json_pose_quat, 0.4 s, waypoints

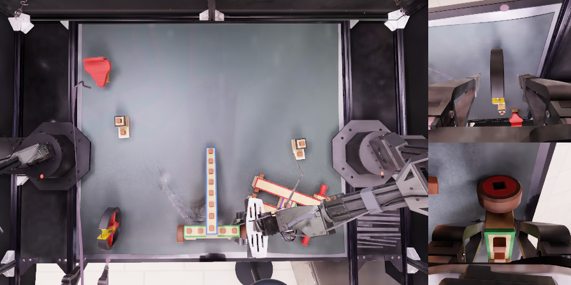R -225 -64 53, -35 45 -82, -92 0 40, 31. L -288 304 124, 49 -4 -87, 12 99 2, 48. Camera 0 -1 846, 4 -1 -100, -1 -100 1
{"right": {"position": [-0.225, -0.064, 0.053], "rotation": [0.019, -0.640, 0.708, 0.298], "gripper": 0.031}, "left": {"position": [-0.288, 0.304, 0.124], "rotation": [0.256, 0.060, 0.965, -0.004], "gripper": 0.048}}

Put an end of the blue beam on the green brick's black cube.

{"right": {"position": [-0.223, -0.065, 0.052], "rotation": [0.019, -0.636, 0.712, 0.297], "gripper": 0.000}, "left": {"position": [-0.290, 0.305, 0.108], "rotation": [0.260, 0.059, 0.964, -0.011]}}
